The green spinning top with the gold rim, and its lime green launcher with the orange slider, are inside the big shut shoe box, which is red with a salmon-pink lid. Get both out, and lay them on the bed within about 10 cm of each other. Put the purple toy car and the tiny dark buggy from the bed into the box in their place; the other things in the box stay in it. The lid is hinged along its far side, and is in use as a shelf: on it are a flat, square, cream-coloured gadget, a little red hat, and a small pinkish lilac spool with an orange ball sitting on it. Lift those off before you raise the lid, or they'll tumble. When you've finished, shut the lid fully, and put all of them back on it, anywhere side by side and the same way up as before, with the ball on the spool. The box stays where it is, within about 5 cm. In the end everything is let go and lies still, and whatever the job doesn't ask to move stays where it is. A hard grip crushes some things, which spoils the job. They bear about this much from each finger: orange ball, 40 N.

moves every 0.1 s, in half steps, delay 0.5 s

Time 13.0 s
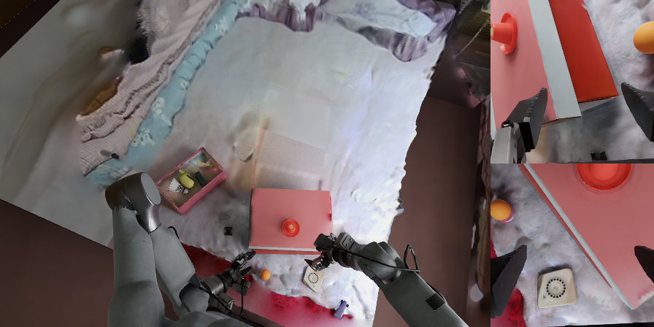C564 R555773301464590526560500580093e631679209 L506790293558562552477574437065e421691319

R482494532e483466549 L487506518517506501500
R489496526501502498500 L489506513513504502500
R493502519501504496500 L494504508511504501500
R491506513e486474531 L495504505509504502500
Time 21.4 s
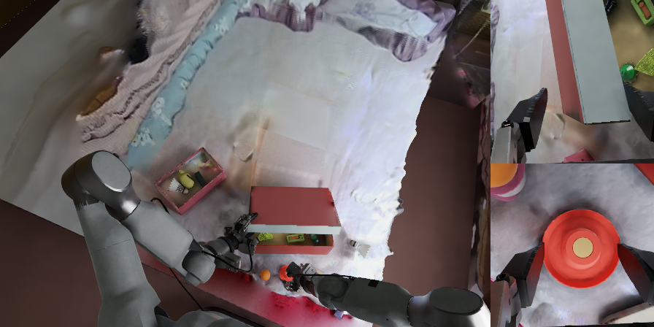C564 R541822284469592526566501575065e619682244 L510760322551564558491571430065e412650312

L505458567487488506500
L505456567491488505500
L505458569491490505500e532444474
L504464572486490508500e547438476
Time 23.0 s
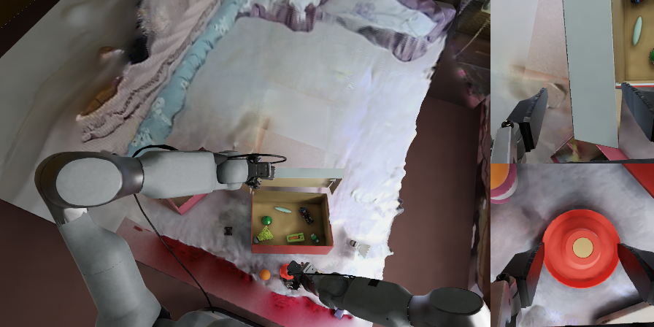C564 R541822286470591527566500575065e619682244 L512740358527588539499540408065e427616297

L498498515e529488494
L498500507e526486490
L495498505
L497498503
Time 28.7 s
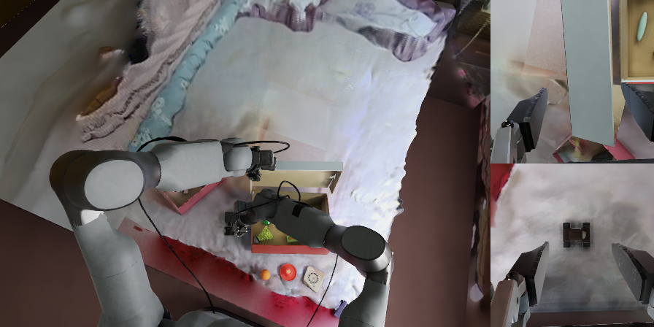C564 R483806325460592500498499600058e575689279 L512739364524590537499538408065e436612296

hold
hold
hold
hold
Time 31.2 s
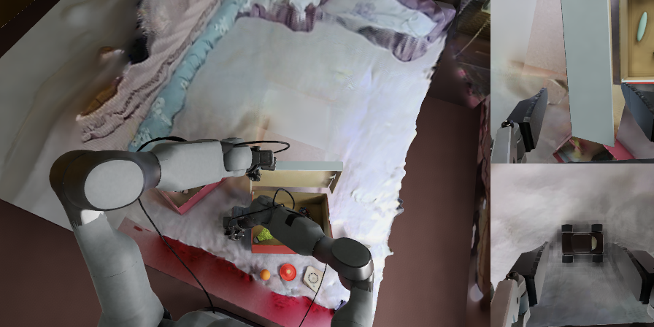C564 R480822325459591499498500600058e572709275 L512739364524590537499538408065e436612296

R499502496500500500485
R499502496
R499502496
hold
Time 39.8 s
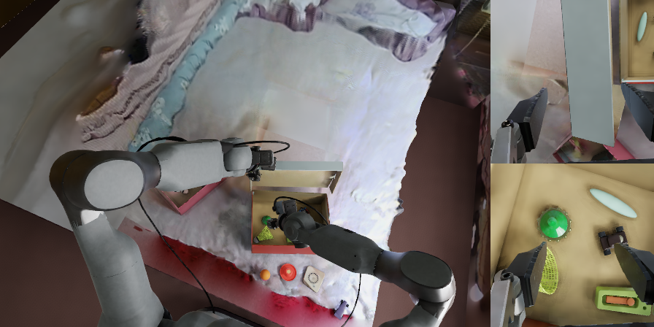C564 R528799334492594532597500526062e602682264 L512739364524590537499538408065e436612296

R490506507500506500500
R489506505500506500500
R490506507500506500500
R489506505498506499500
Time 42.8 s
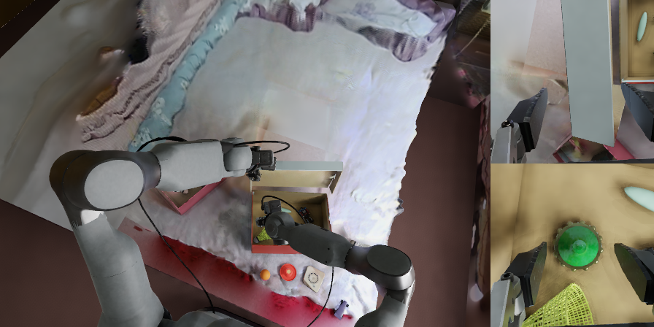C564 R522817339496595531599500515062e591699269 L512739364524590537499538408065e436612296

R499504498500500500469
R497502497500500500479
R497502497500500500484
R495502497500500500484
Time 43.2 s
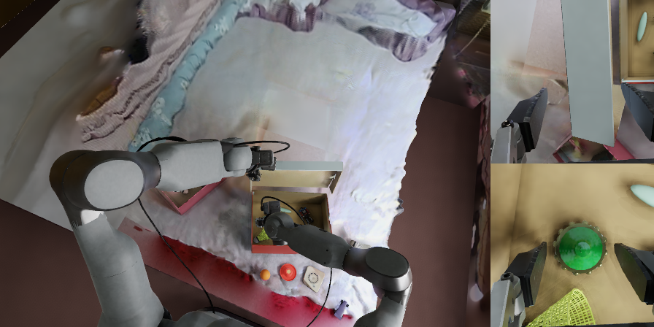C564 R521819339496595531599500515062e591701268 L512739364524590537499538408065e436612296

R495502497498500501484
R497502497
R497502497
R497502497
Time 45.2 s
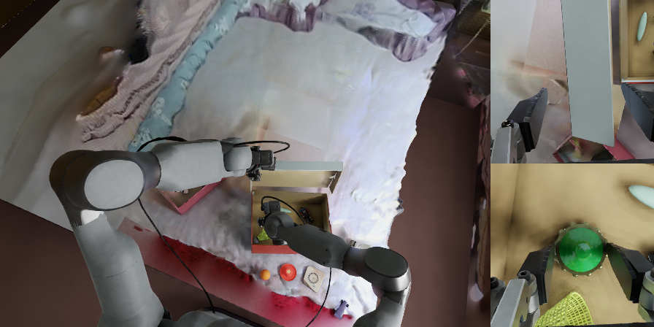C564 R521819337496595529599500515048e592699268 L512739364524590537499538408065e436612296

R553394489504470499490
R566404477506470498490
R570434468504476499490e553416443
R561458466502480499490e538424452
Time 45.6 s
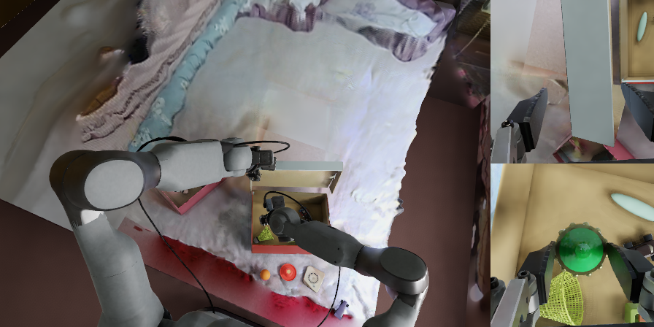C564 R524801337492595529597501524048e599689265 L512739364524590537499538408065e436612296

R565470467503480497490
R545480483503488497490
R542490480502490499490e513458471
R550492469502482499490e516450462
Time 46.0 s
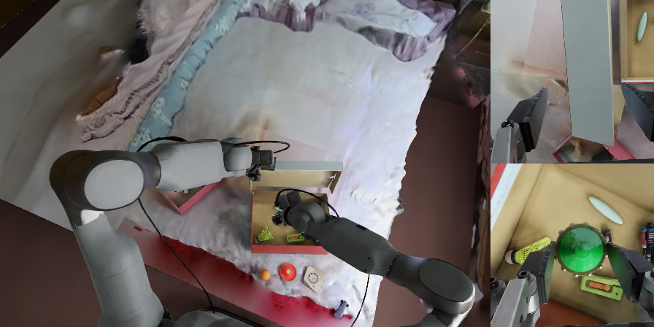C564 R534783331485595527589501545048e610675256 L512739364524590537499538408065e436612296

R573494465503482497490
R544494479504490499490
R542498478502490499490e506462476
R548498470502482499490e504452472
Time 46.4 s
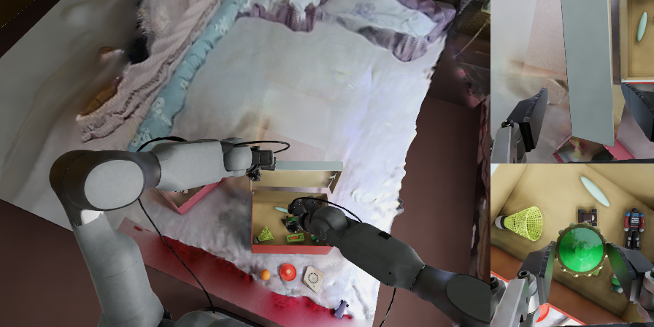C564 R542780324482595525583501555048e616666247 L512739364524590537499538408065e436612296

R569500464503482497490
R544498479502490499490
R542500478502490499490e499468482
R553498473504482499490e499462475
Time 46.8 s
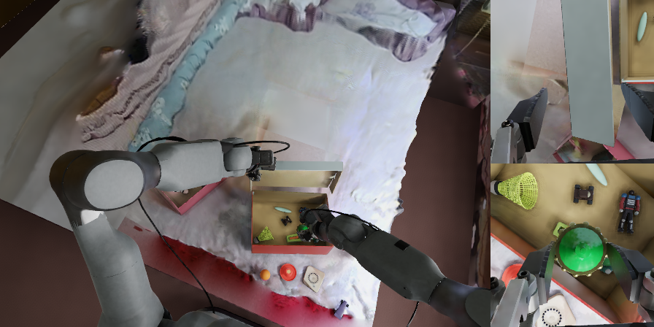C564 R551781317479595523576501565048e619659240 L512739364524590537499538408065e436612296

R568502462501482498490
R545500481502490499490
R545500483503490497490
R553500473504484499490
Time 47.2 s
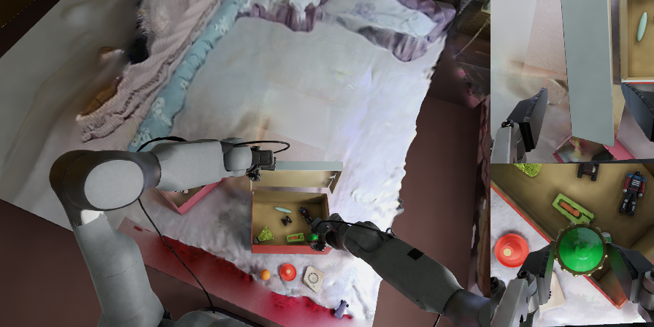C564 R561781310476595521568501573048e621653234 L512739364524590537499538408065e436612296

R564506463502482499490
R545502483504490499490
R542508486504490499490
R549516474504482499490
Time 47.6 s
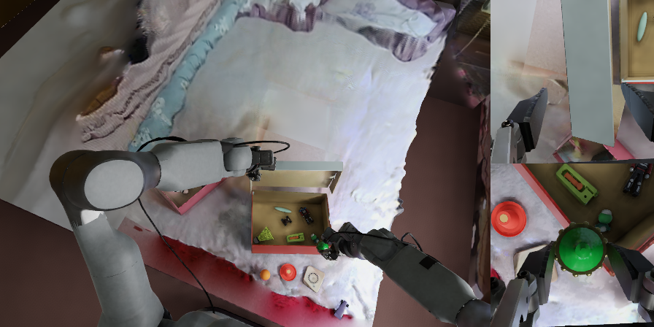C564 R570783303475595518559500581048e622650229 L512739364524590537499538408065e436612296

R563524465501484498490
R541514482502490499490
R534524488502490499490e511522487
R538540481502482499490e512532492
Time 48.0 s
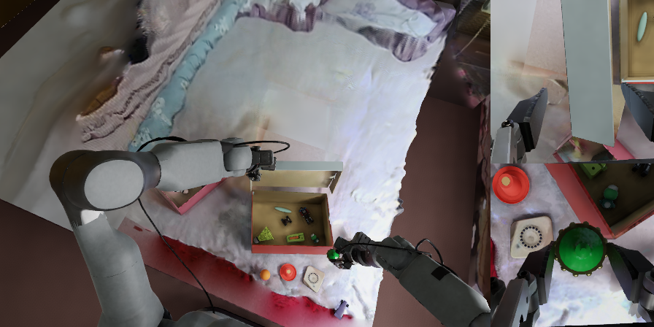C564 R579785296472595515549500587048e623649224 L512739364524590537499538408065e436612296

R544550473502482499490
R530530487502490499490
R523538492502490499490
R519554495504482499490
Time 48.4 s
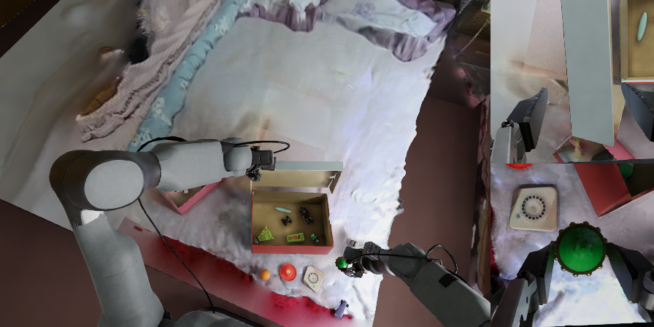C564 R587790289472595512539500592048e625651222 L512739364524590537499538408065e436612296

R522568490502482499490
R515542496500490500490
R511536503501492498490
R505538509504488499490e499534517
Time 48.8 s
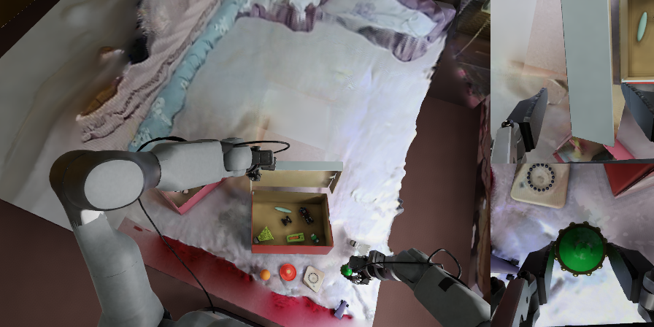C564 R593800284470595508527500596048e626658224 L512739364524590537499538408065e436612296

R503540503502488499490e498536515
R504532505502492499490
R503524510502494499490
R505514509502494499490
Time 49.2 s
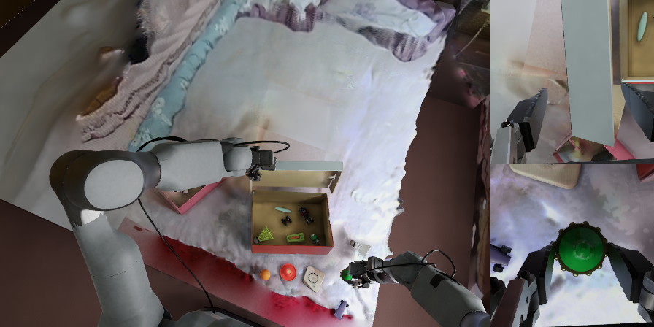C564 R595809282470595506519500598048e625663229 L512739364524590537499538408065e436612296

R505512509
R503512510
R502512508
R503510510
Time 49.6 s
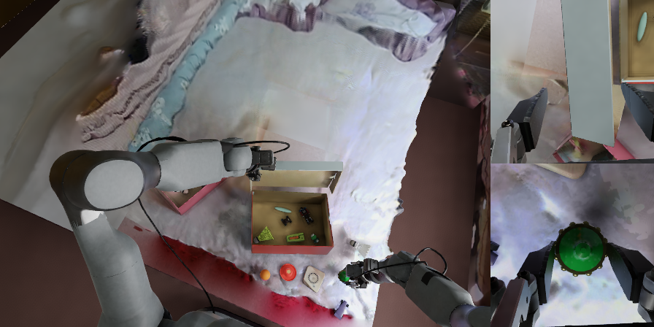C564 R595817281469595503512501599048e624668232 L512739364524590537499538408065e436612296

R501510510
R501508510
R503502510
R505500509
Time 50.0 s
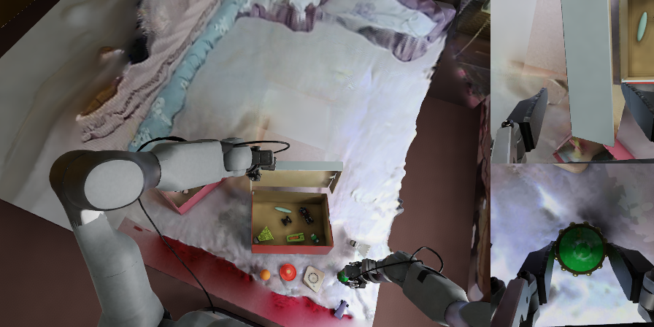C564 R595820281469595502511501599048e624671234 L512739364524590537499538408065e436612296

R504500507
R504498507
R504498507
R504498507
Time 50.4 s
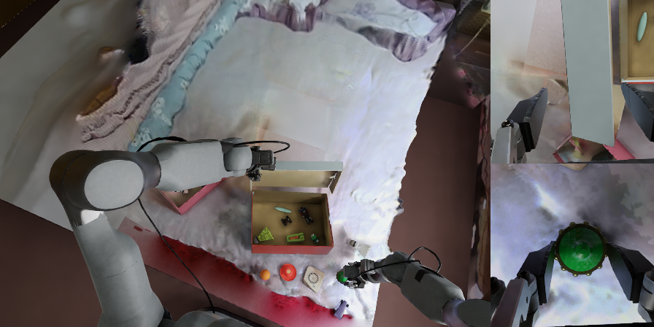C564 R595822282469595503510501599048e623672235 L512739364524590537499538408065e436612296

R504498507
R504498507
R504500505
R504500505
R503500503
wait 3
R500498500500502500522
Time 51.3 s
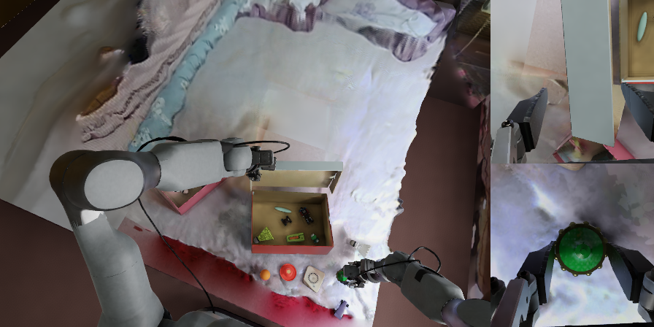C564 R595822282469595504510500599048e623672235 L512739364524590537499538408065e436612296

R500498500500502500522
R498498499501500502518
R496498499501500502506
R504466499
R508436500
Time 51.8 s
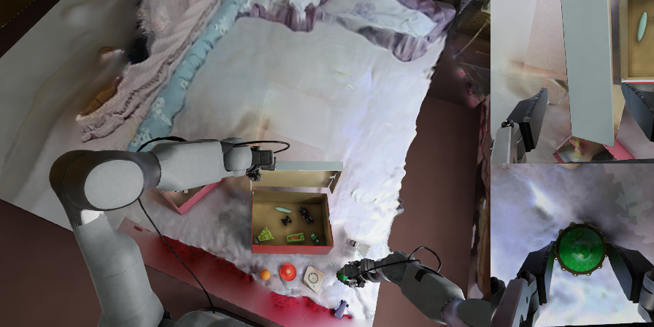C564 R595822283470595504511500599051e623672235 L512739364524590537499538408065e436612296

R507436496502486499500
R500452485500470500500
R492470473498464501486
R493482469500462500486e503492489
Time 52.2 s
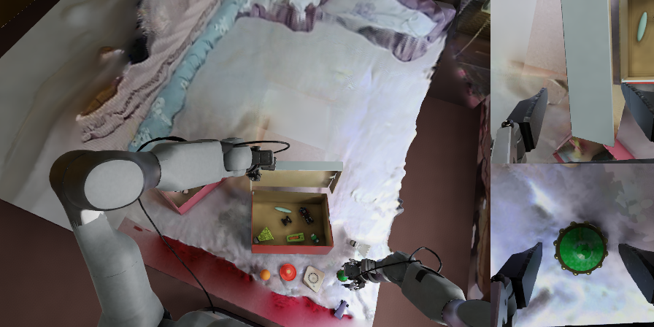C564 R596819282469595504511500599069e624670234 L512739364524590537499538408065e436612296

R487488462501462502491e505498488
R486492465501464502500
R486494465500462500500
R486494465498462501500
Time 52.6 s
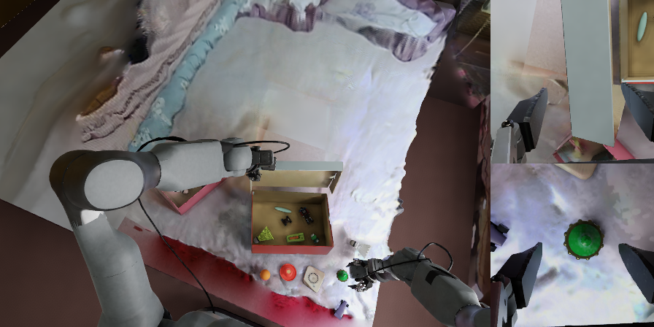C564 R597809280470595499494499600066e625664230 L512739364524590537499538408065e436612296

R483496463499462502500
R485498463500462500500e502502493
R485498461500462500500e504504491
R482498466499464502500
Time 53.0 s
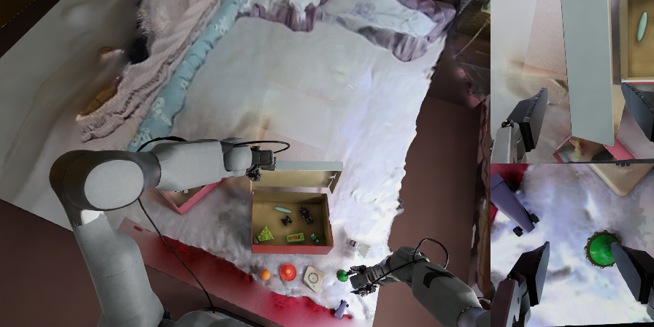C564 R596807272471595490466499594057e625662230 L512739364524590537499538408065e436612296

R487498477499478502500
R489500482499482502500
R492500479500480500500
R490500480500482500500
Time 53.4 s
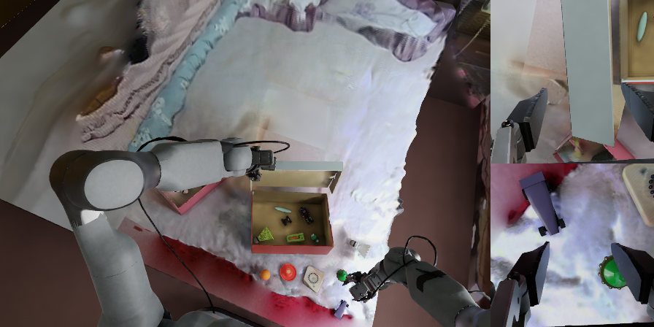C564 R594807264476595483441500581057e624661230 L512739364524590537499538408065e436612296

R491498482499484502500
R495500489498490501500
R495500491500490500500
R494500485500486500500
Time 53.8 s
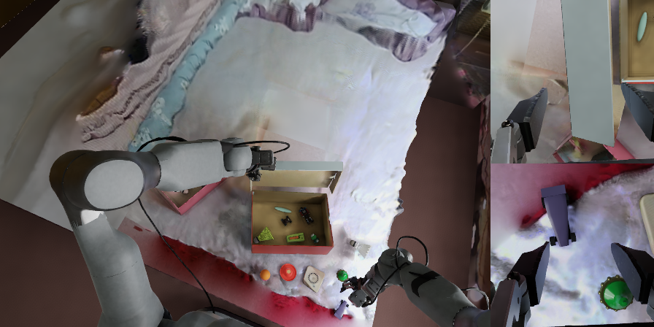C564 R593807260479595479429500570057e624661230 L512739364524590537499538408065e436612296

R493500483498486501500
R494500487498490501500
R496500493
R496500495
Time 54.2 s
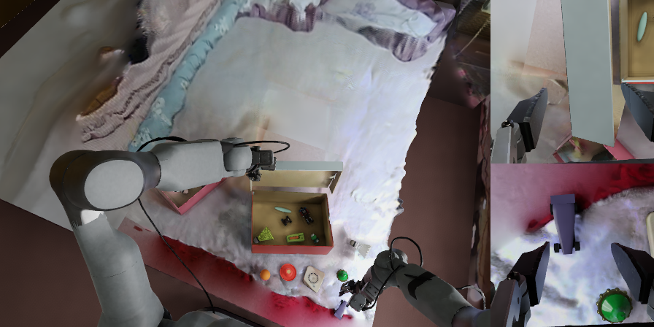C564 R592807258481595477423500563057e624661231 L512739364524590537499538408065e436612296

hold
hold
R501522487500496500500
R502540479
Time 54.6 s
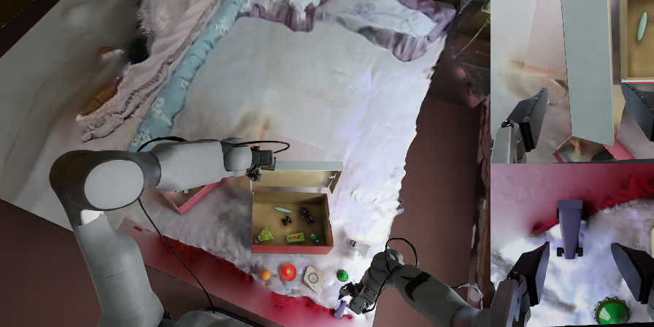C564 R591807256482595475419500558057e624661231 L512739364524590537499538408065e436612296

R504540476498496501500
R504534486
R501530496
R500524500
R502520501
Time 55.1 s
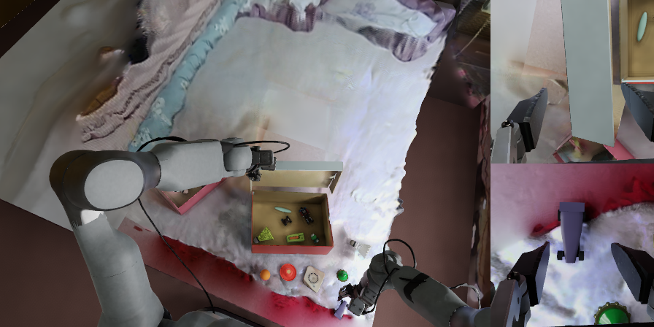C564 R591811253482595475417500556057e624663232 L512739364524590537499538408065e436612296

R502516501
R502514499
R501514502
R501514502e492502517
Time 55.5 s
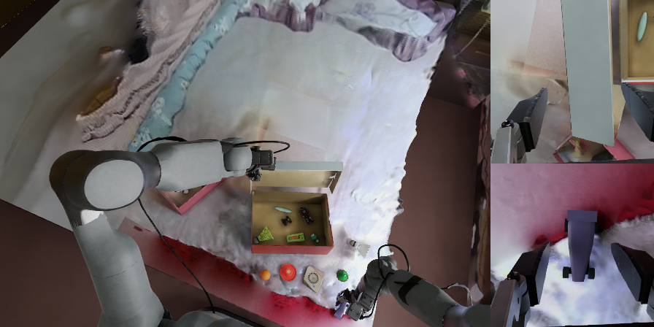C564 R591817251482595474417500555057e624667233 L512739364524590537499538408065e436612296

R503510503e492500517
R506508500
R504506501502500499460
R502504501502500499460
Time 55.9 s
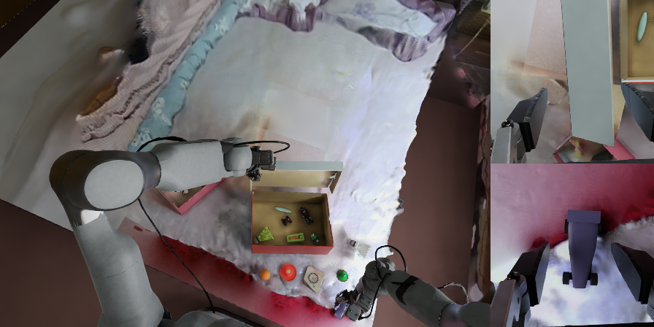C564 R590820251482595474417500555057e623669235 L512739364524590537499538408065e436612296

R502500499500500500465
R499500498500500500483
R500500500500500500485
R502500499500500500485
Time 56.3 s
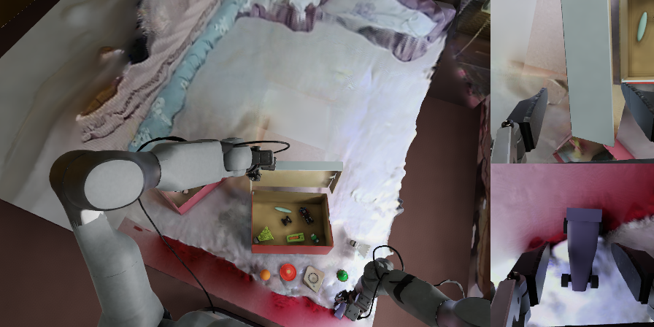C564 R591821251483595474416499555045e623669237 L512739364524590537499538408065e436612296

R502500499500500500485
hold
hold
hold
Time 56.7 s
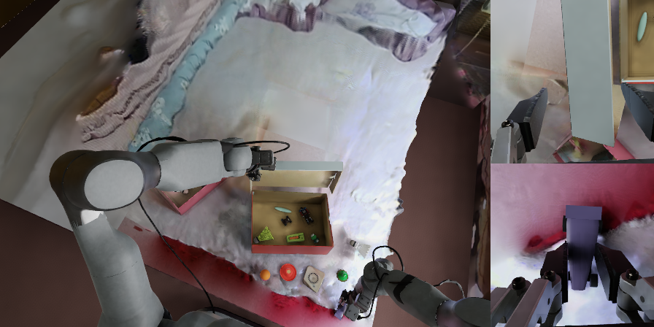C564 R591821251483595474416499555025e623667235 L512739364524590537499538408065e436612296

hold
R501476502500502500490
R503452503500506500490
R500420508500514500490
R500398508500522500490
R501388512502524501490
R501388512502524501490
R500388515502526499490e509452408
R499386517502526499490e507464407
R485392533502524501490
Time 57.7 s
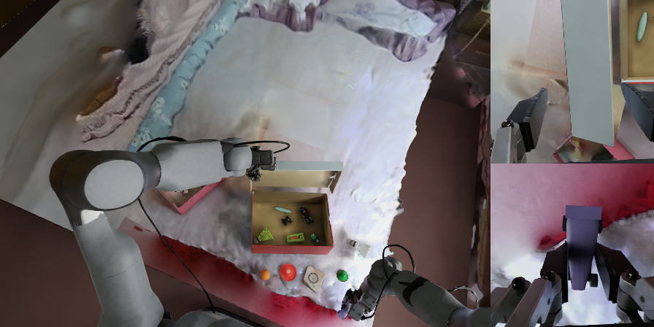C564 R592807251480595475422500563025e625660227 L512739364524590537499538408065e436612296

R478396546502524499490
R473428551501520498490
R468458555502516499490e494490516
R463470554500516500490e496498524
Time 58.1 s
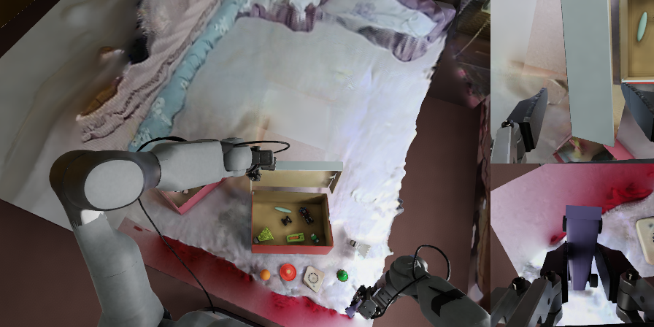C564 R591781254475595480438500579025e625647212 L512739364524590537499538408065e436612296

R477484536502510499490
R477498536501508498490
R463508546500514500490
R456508556500514500490
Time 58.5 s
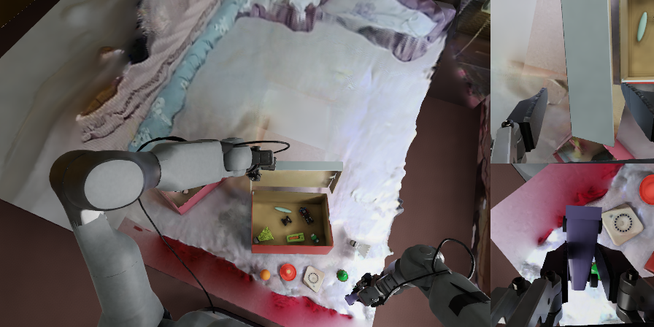C564 R586769263473595484449500586025e624642208 L512739364524590537499538408065e436612296

R475506536500510500490
R473512537500510500490
R464520548500514500490
R457522552500514500490e491522555
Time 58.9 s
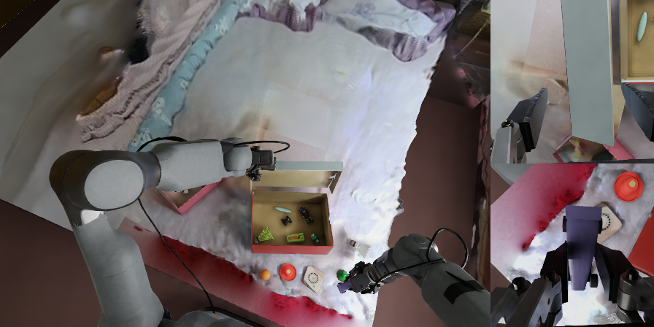C564 R579767272471595488458499591025e623642214 L512739364524590537499538408065e436612296

R474514532498510499490e498520530
R471514535498510501490
R462520548500514500490
R457524554500516500490
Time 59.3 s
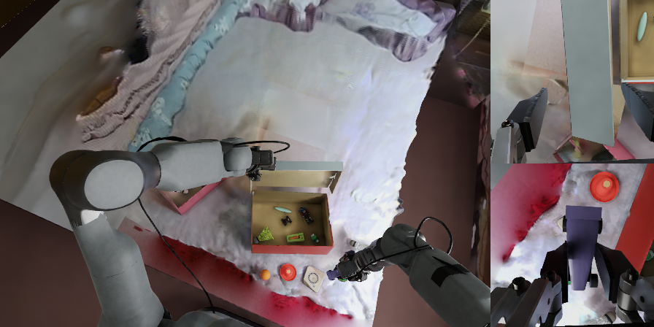C564 R572770281470595491467499594025e621642223 L512739364524590537499538408065e436612296

R472516533500510500490
R474516534500510500490
R464520548500516500490
R455522554500516500490
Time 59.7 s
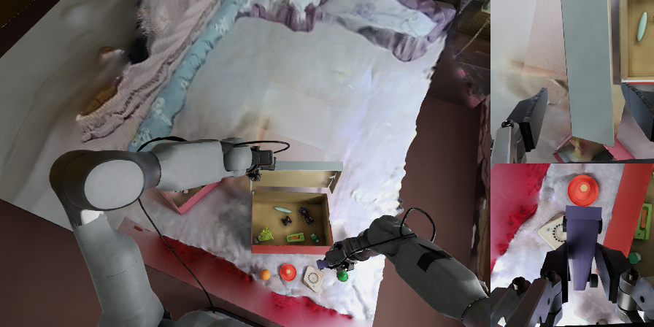C564 R566774290470595493476500597025e619646232 L512739364524590537499538408065e436612296

R472514533500508500490e494526524
R472516535500510500490e494530524
R462520548500516500490
R453524555500516500490
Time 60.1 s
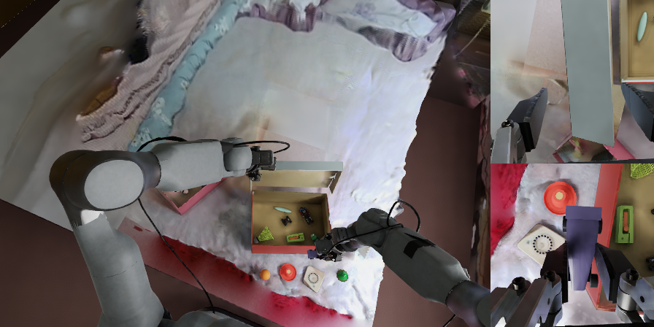C564 R559777298469595496486500599025e616649240 L512739364524590537499538408065e436612296

R471514535500510500490
R472516535500510500490
R464520548500514500490
R453524553500516500490e477542538
